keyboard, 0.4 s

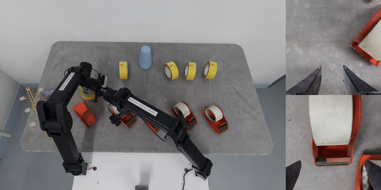R -77 815 261, 0 100 2, 71 -1 71, 86. L -188 822 397, 57 82 1, -3 3 -100, 28. Camera 907, 1 91 42, 100 -1 0

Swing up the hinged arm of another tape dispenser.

L> d6 f2 s7 e2 x1
